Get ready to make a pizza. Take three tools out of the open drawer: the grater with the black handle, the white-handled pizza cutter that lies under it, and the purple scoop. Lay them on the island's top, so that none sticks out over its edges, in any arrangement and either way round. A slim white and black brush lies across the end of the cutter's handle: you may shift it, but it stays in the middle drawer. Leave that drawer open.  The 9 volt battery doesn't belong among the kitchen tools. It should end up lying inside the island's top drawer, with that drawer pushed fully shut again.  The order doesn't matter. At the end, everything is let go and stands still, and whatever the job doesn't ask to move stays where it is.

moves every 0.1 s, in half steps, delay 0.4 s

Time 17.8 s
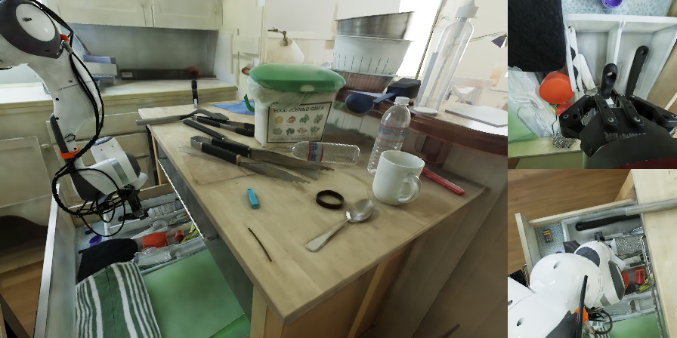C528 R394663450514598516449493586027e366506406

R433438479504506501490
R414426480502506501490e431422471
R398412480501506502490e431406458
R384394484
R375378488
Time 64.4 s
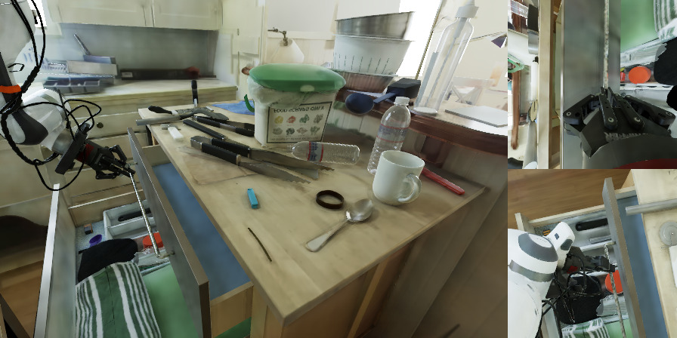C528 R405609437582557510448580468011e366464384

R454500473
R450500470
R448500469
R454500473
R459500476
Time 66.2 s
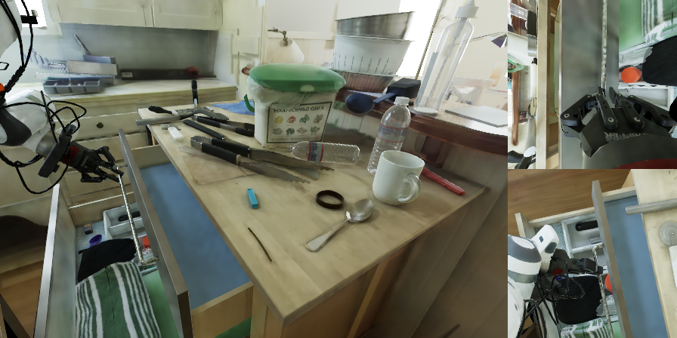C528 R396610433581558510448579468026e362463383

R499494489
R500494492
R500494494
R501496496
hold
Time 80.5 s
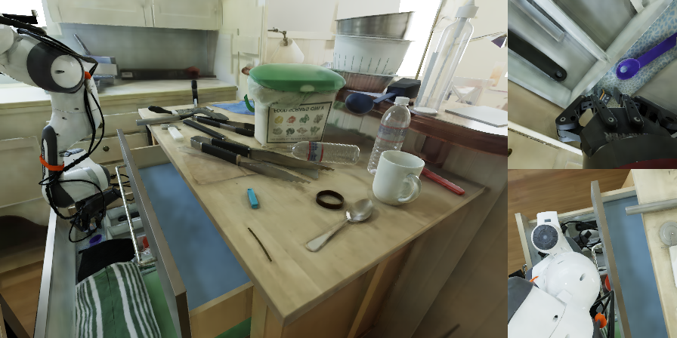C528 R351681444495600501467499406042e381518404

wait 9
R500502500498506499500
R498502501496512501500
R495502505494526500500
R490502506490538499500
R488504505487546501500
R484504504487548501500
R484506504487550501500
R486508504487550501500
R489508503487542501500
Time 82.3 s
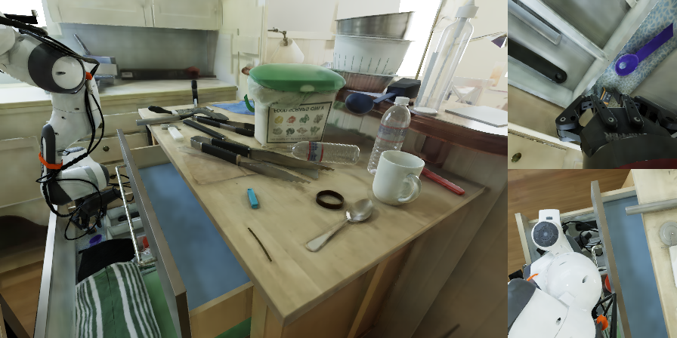C528 R350680445494600499456497410042e382518404

R491510504489534501500
R493512504494524500500
R495514503496514501500
R498514501496510499500
R498514501496506499500
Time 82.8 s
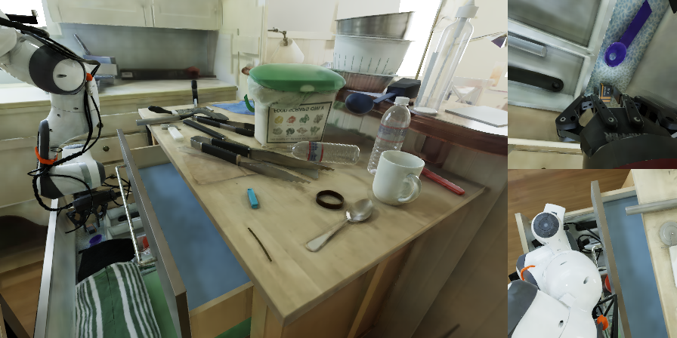C528 R347679446493600494434491426042e382517403

R497514503498506501500
R497514503
R497514503
R497514503
R498510501
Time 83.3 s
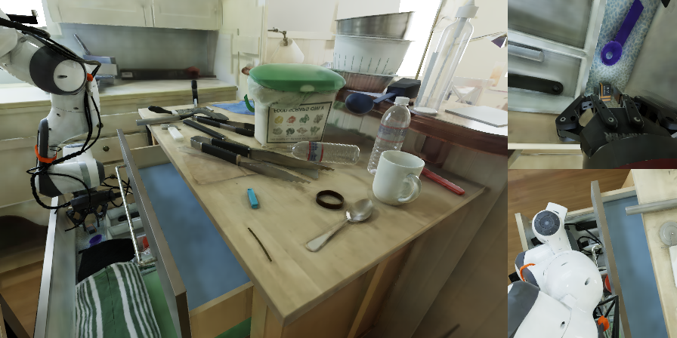C528 R347679446493599493429490431042e383518403

R499506502
hold
hold
R500498500500498500460
R500498500500498500460
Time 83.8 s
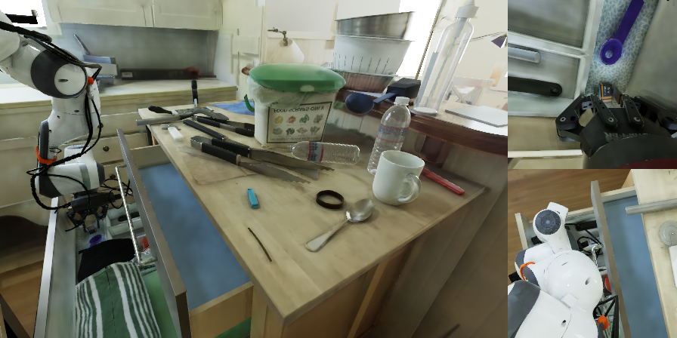C528 R347681446492599492427489432042e383519403

R500500500500498500462
R502500501500498500473
R502500501500498500473
R502498501501498498473
hold
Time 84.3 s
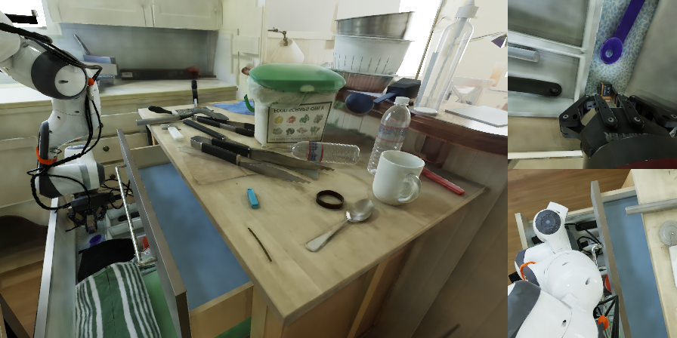C528 R346681446492599492427489432027e383520403

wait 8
R504498499
R504498499
R504498499
R504498499
hold
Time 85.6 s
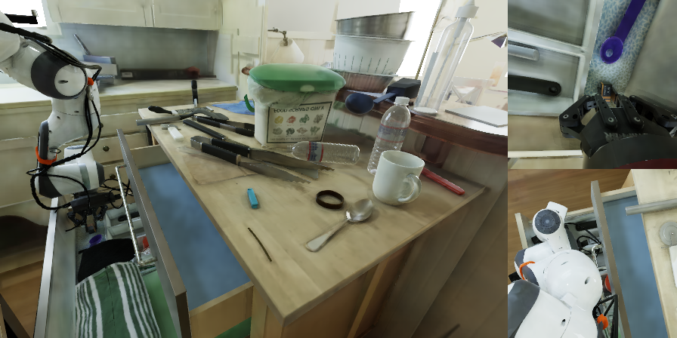C528 R346681446492599492428489431027e382519403

hold
hold
hold
hold
R498482499
R500466500
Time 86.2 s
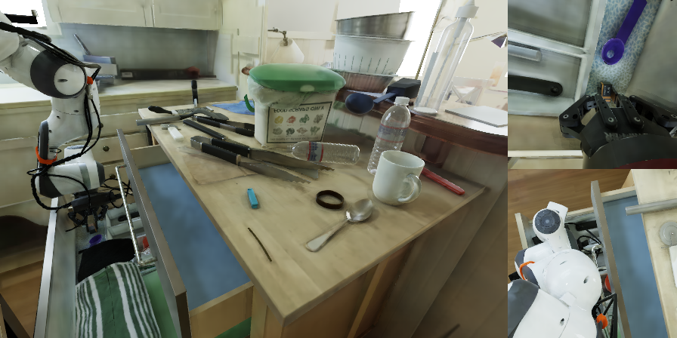C528 R347681446493599492428489431026e382519404

R501440502499506502490
R503418503498512501490
R504410501497528503490
R505410495495540505490
R505414491493550504490
R503420488492554506490
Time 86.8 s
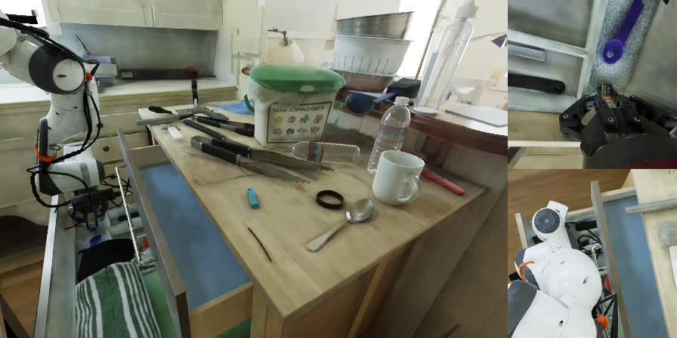C528 R348676448493600493427491433026e383515403

R501420488493556504490
R499418489495558505490
R499400489496556499490
R498384491499556498490
R498358491503552490490
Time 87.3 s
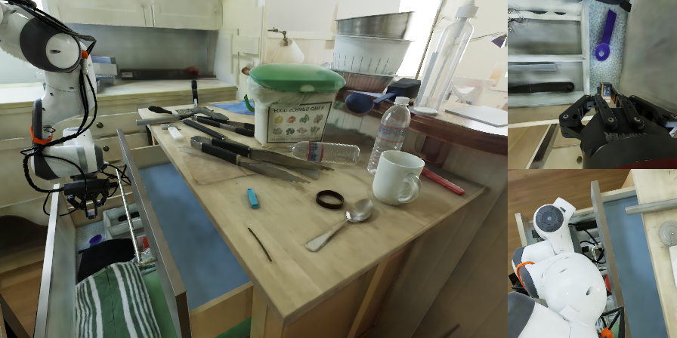C528 R350662449491599495411490456027e384502400

R501338490504550487490e436342439
R502348486504542485490
R500364484504536485490
R503410482501524488490
R505450481500514494490
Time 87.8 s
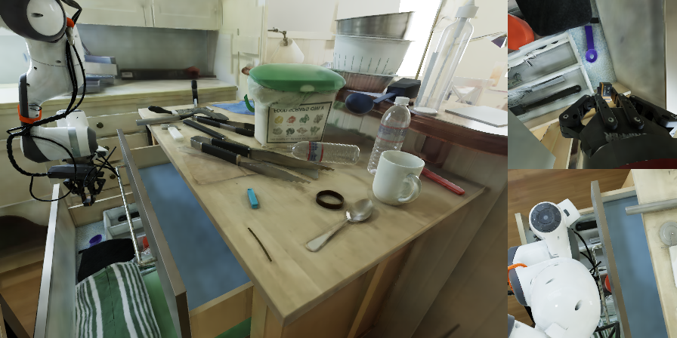C528 R351646449493600497401493485027e382488396

R507480483497506497490
R508496488
R504502493
hold
hold
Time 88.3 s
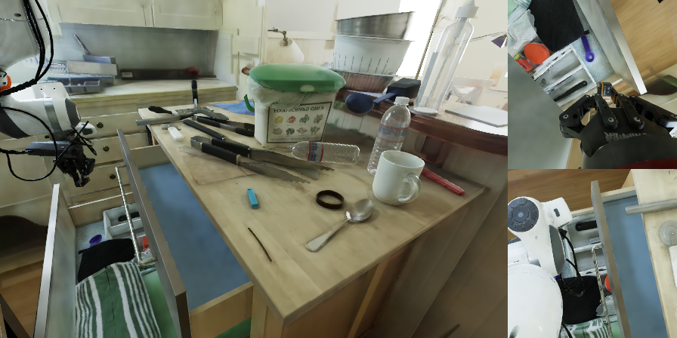C528 R350627448501600501400501502027e373470388

hold
hold
hold
R499498504
R497498503
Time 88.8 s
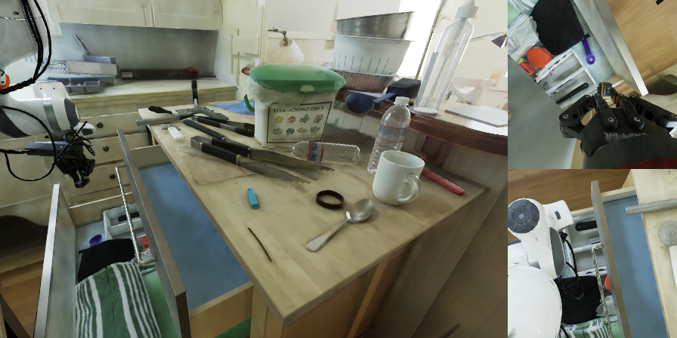C528 R351627447501600500400501505027e373469387

R499498504
R499498504
R501498504
hold
hold
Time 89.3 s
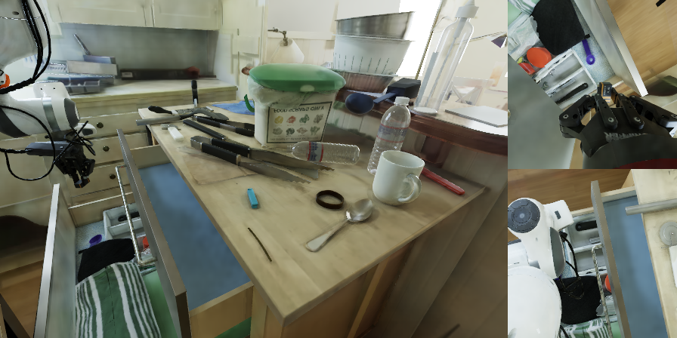C528 R351627447501600499400501503027e373469387

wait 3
R512484495499508502490
R523466492499516502490
R546428486502530501490
R565398476502540501490
R578376468501546498490
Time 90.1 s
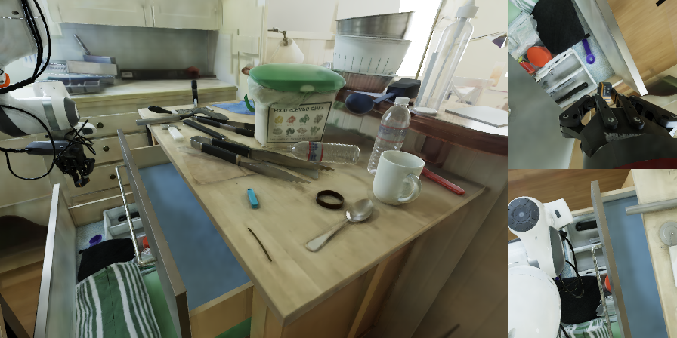C528 R351627448501600499400501504027e373468385

R582364460501550498490
R582362459501550496490
R581364456501550496490
R583370457501550496490
R587378458501550496490
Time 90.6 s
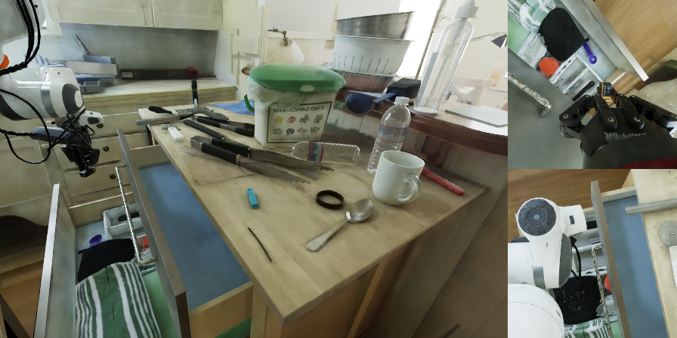C528 R360614448499600499403499525027e375460377

R597394458502548494490
R604408461502546494490
R604432462501540496490
R603452466501534496490
R595468471501528496490
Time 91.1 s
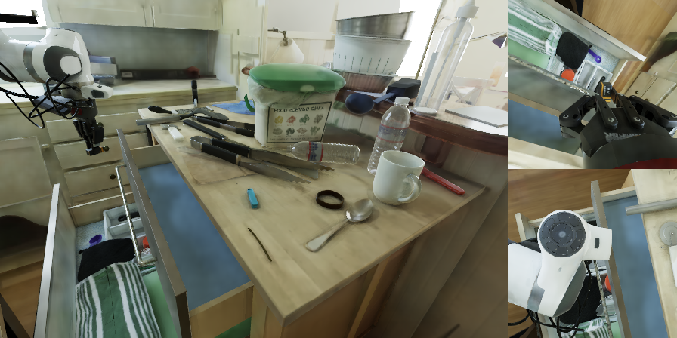C528 R375590443498600499417499555027e368447358

R595480472501526498490
R596486477502524499490
R601488480502524499490
R575490490502518499490
R577496492502516501490
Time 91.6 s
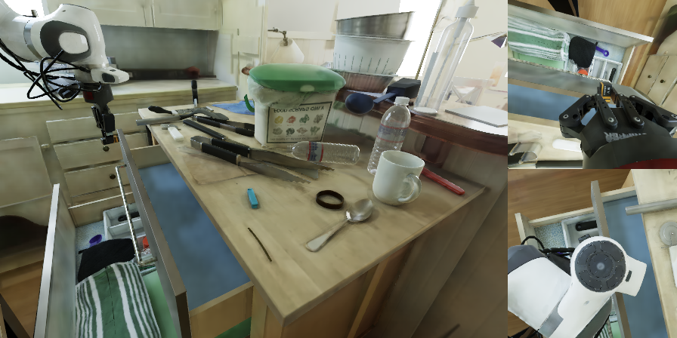C528 R393579437500600499432500573027e363443348

R581504493500516500490
R576508494500516500490
R578530497500514500490
R577548501500510500490
R563572505500506500490
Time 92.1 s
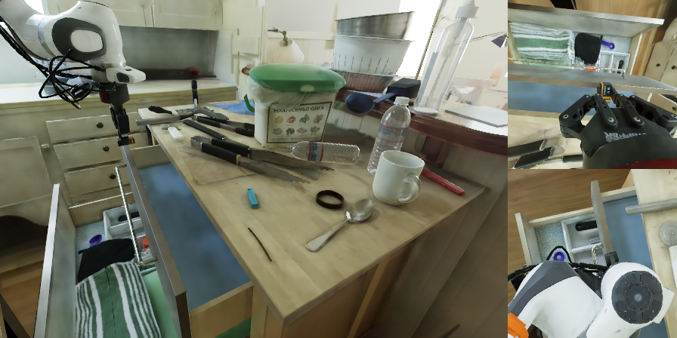C528 R408577432500600500442500581027e365443347

R551588512
R536602518
R526612520503504497490
R521602522504506495490
R517602521505506495490
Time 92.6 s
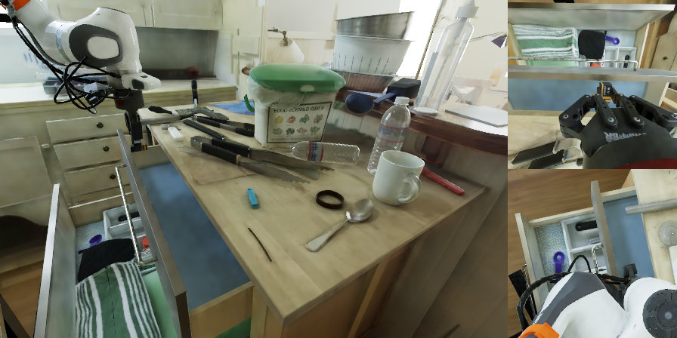C528 R419583428498600498447501584027e373445350

R516604523505504495490
R514602523505504495490
R515584521503504497490
R513576520503504497490
R515566521504504495490
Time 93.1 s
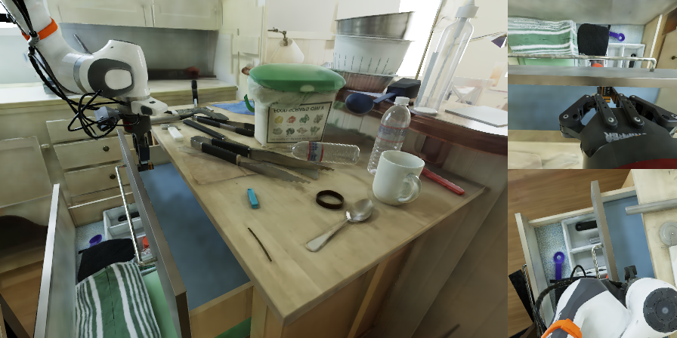C528 R420599428498600498447501585027e383451356

R515560521505504495490
R514556518505504495490
R514550516504504495490
R515540514504502495490
R512534516504502495490
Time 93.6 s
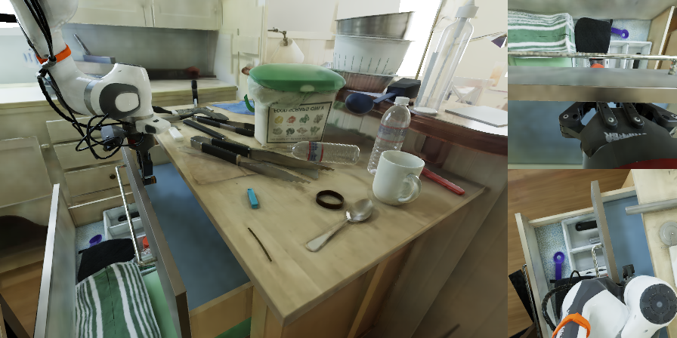C528 R420612429498600498447501585027e390458363

R512532516504502495490
R511534513504504495490
R511532513505504495490
R511532511505504495490
R511530511504504495490e503520526
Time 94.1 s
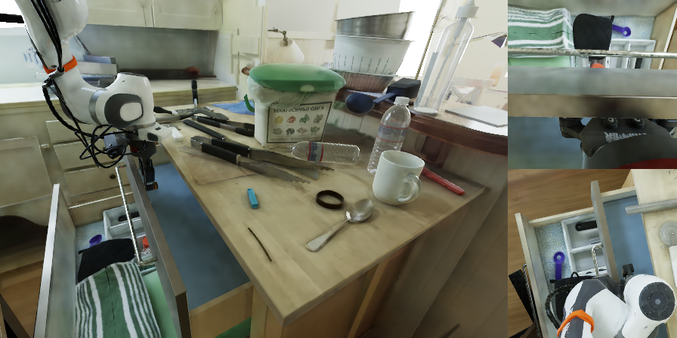C528 R420617429498600498447501585027e393461366

R511526511504502495490e502518523
R509522513504502495490
R508518515505502495490
R509516513505504495490
R509516511505504495515
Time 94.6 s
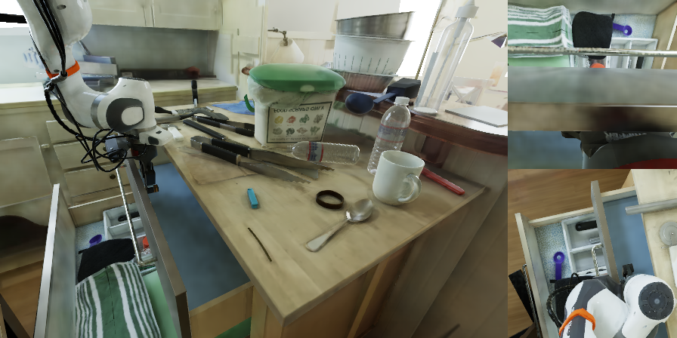C528 R421619429498600498447501585027e394463367

R507516510505504497515
R504516507503504497515
R503512505501502498507
R503506503
R503502503
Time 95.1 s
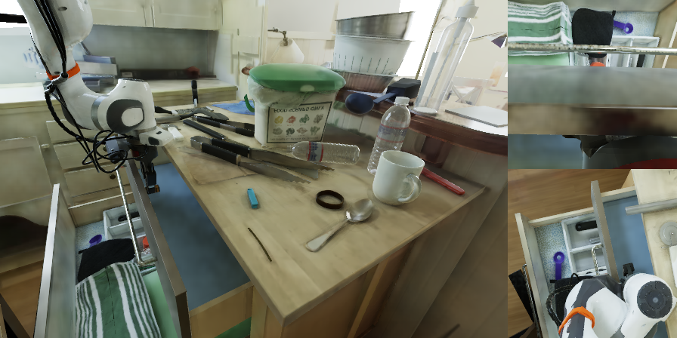C528 R421620430499600499447500585034e393463369

hold
hold
hold
hold
hold
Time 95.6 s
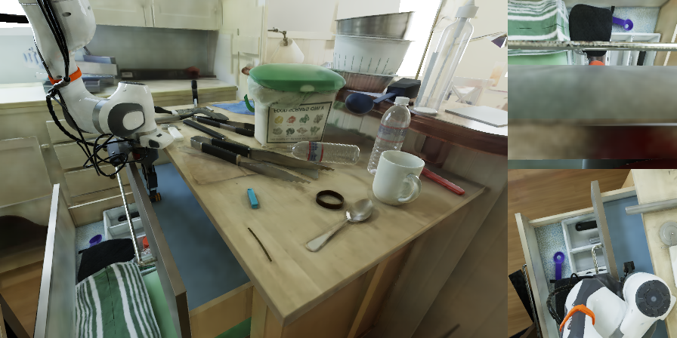C528 R422622431500600500448500586042e394465370

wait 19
R498474499
R498452499
R498406499
R499370498
R495342495
R492330492
R485334487
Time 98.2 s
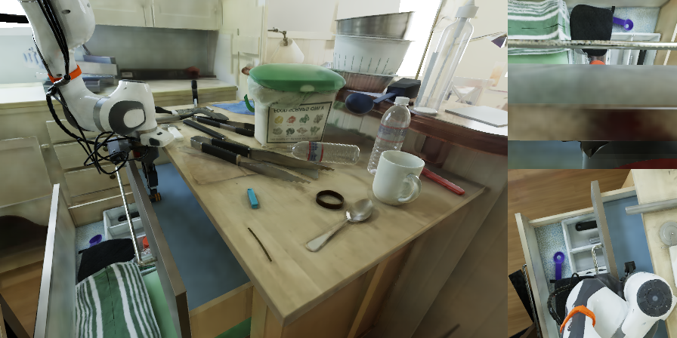C528 R422619431500600499448501585042e392463368

R478342488502496499500
R451374489502490492500
R428404490499486487500
R405444490499482483500
R393472491497482481500
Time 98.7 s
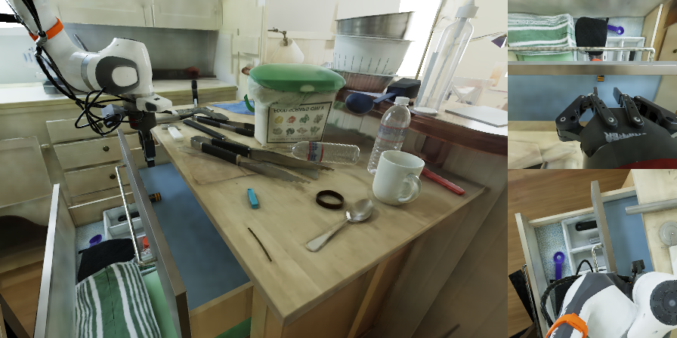C528 R423590432501600498449502586042e380450355

R396488494496482476500
R399498497499482475500
R402502502501482475500
R407504505502482478500
R412520509504482478500
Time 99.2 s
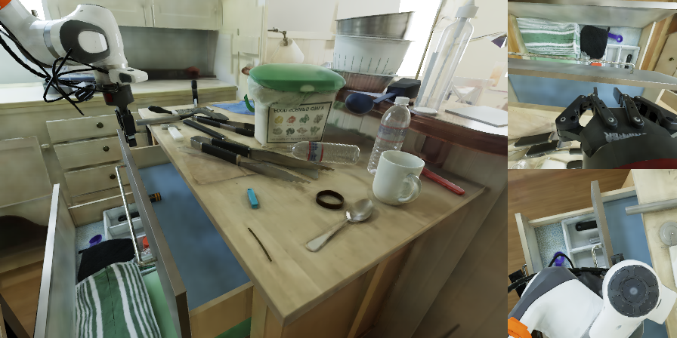C528 R410579431510599496442509581042e366443348

R418536510504482478500
R437536511506486485500
R448558515507490491500
R457578519505492495500
R465576521506492500500
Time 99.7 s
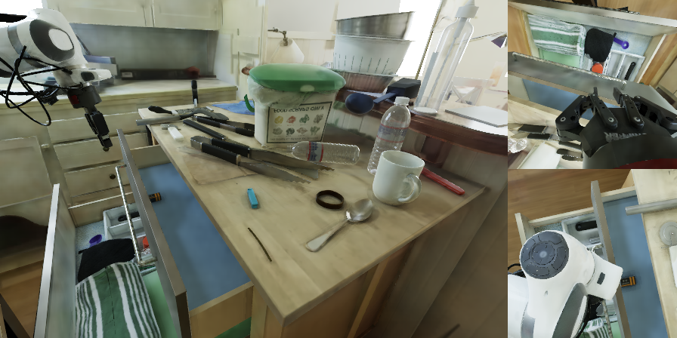C528 R392581429529596494435525572042e359442347

R467592522505494504500
R472598525505494505500
R475598528505496505500
R477608529505496505500
R479612531505496505500
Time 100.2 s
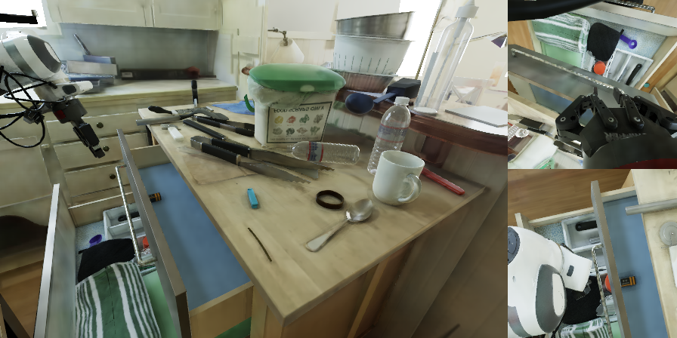C528 R388591427539592496433531568042e363445353

R481598530503496505500
R488584530502498507500
R497572532500498506500
R507550535
R513536537
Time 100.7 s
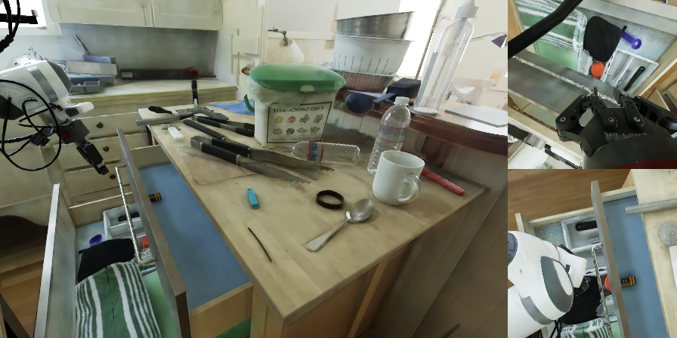C528 R387605428542591498432532566042e372451363

R518524538
R521518537
R529516539
R543512547
R563510557
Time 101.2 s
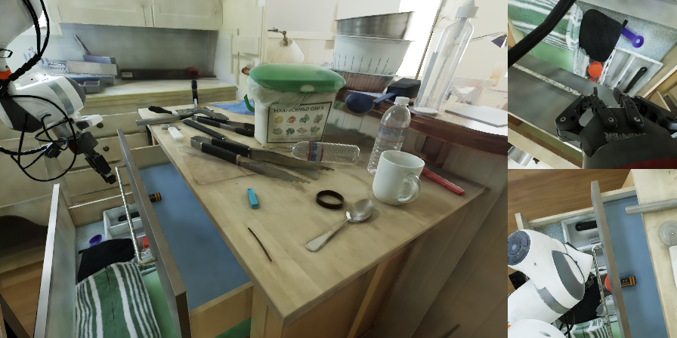C528 R390614431541591498432532566042e378457371

R577508567
R588508572
R591508575
R591508575
R586508570501496504500
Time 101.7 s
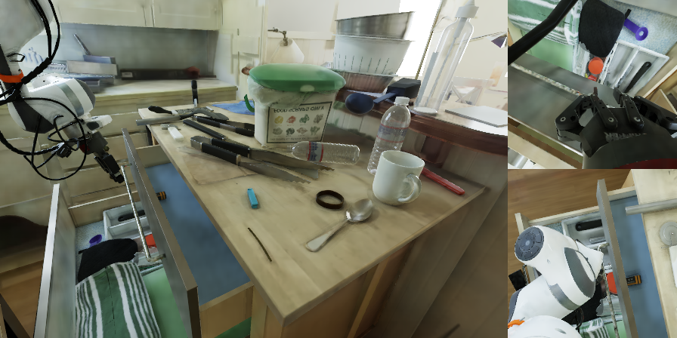C528 R397615436541591498432532566042e382460373

R565508558501496504500
R554508552501496504500
R542510545500496506500
R534510541498496506500
R529512537498496506500
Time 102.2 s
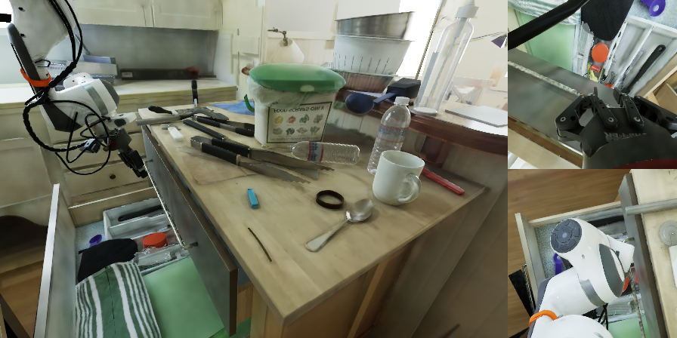C528 R413614446542591499432532567041e387464375

R525512536498496506500
R522512533498496506500
R521510531498496506500
R519510530498496506500
R521508531
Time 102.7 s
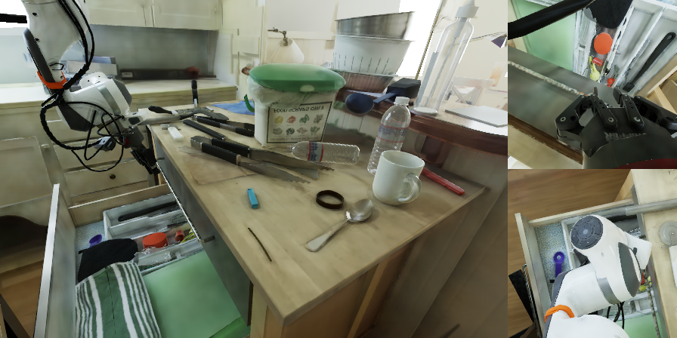C528 R420614450542591499432532567041e390467376

R526506532
R524504532
R525502530
R525502530
R525500530
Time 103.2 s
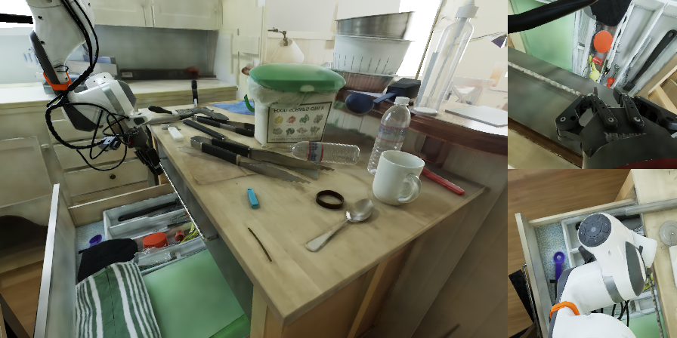C528 R421615451540592498432531566041e391468376

R525500530
R525500530
R525498530
R525498530
R511498520499492502500
R497498510499490504500
R474500491496486505500
R449500473496482507500
R444500470496484507500
R426510461494476513500
R416518458494470515500
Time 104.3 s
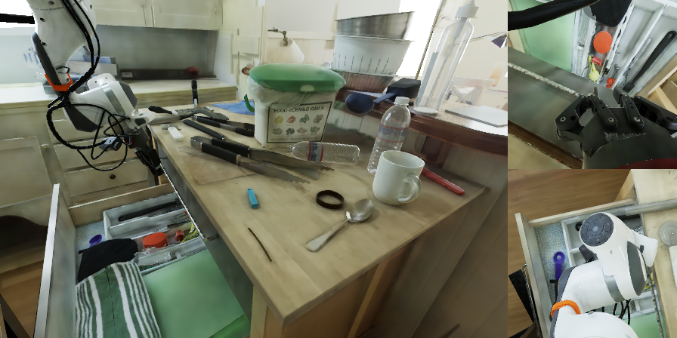C528 R421616451540592498431531566041e391468377

R426518467496472515500
R424530466495468517500
R423538470494464521500
R428538476495466519500
R424548475494462523500
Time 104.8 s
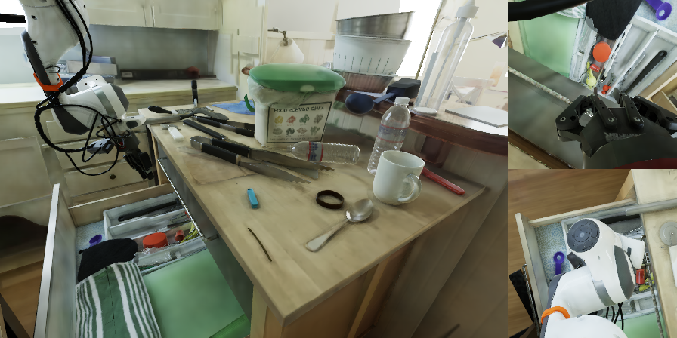C528 R413618445537593497424532557041e390467376

R420558476491460525500
R427556480494464523500
R423562479493462525500
R419564477492460527500
R424558481493464525500
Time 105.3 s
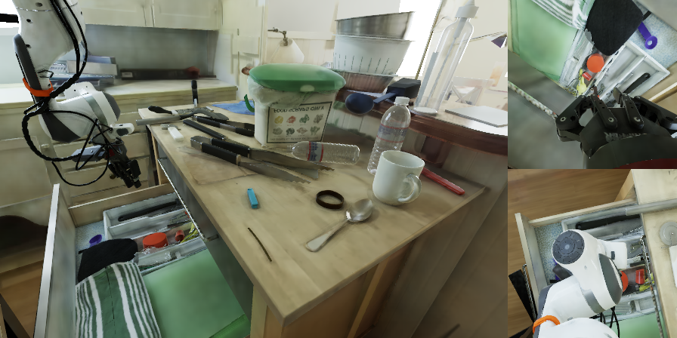C528 R401625438529596499412527538041e391468376

R423562479493464525500
R419564477493462525500
R426558482495466524500
R426564482495462526491
R424572483497460526491
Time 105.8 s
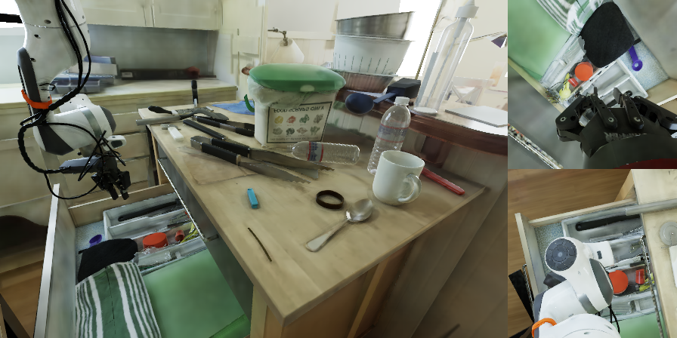C528 R391633434521598498404521519041e393472379

R435566488497464524494
R435576488499464525500
R437582489499462527500
R444578491501466525500
R446578491501466525500
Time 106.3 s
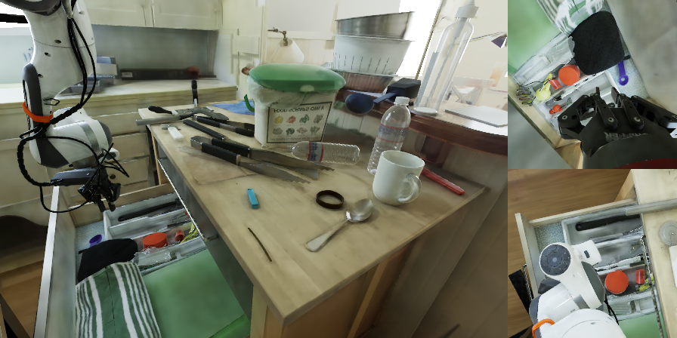C528 R379643428510599495401510495032e397480383

R452572493502470523500
R456566494500472521500
R459558497501476517500
R463550498502478515500
R467542499504482516500
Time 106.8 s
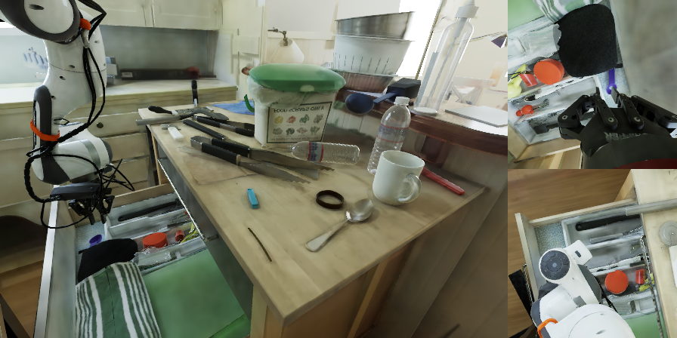C528 R372653424502600495403500477032e400490386

R471536500503484513500
R473532501503486513500
R473530501503486511500
R473530501503488511500
R475530499503488511500
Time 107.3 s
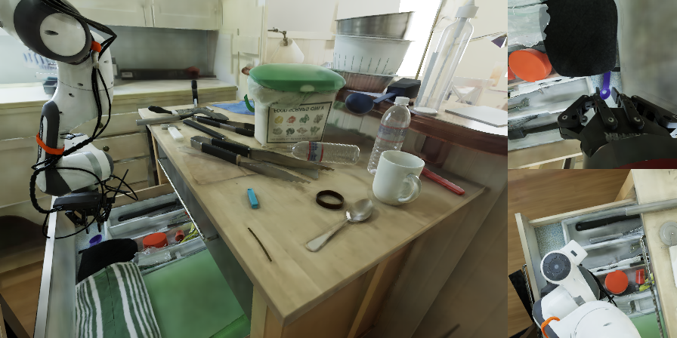C528 R367661422496600494406494465032e402498388

R477526500503490511500
R481522501502492509500
R483516501502494509500
R484514504502496507500
R485512502502496507500
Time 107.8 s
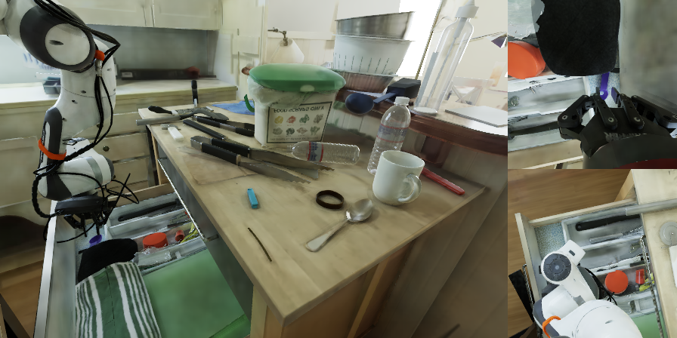C528 R366664422494600493408492461032e403501389

R485512502502496507500
R485512500502496507500
R489508501
R494506500
hold
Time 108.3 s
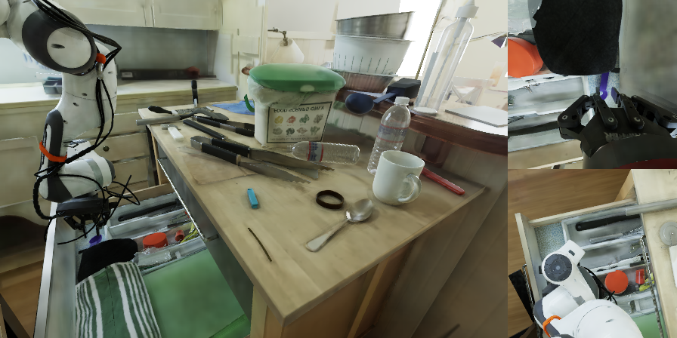C528 R365665422492600494409490459032e403503389

hold
hold
hold
hold
hold
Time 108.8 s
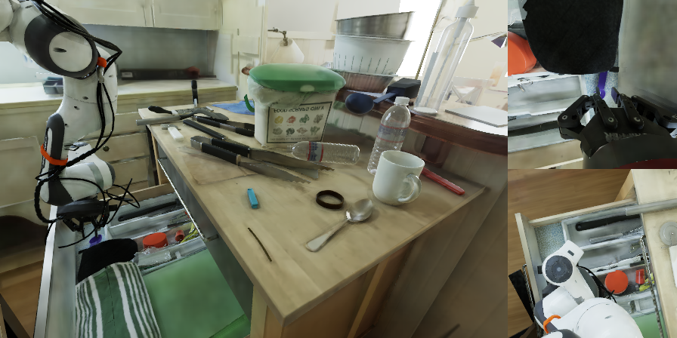C528 R363667422490599495410489457032e403504390

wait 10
R501504498
R501512496
R499528496
R498542493
R495540496
R491548502
R492548506
R492548506
R492544506
R492542506
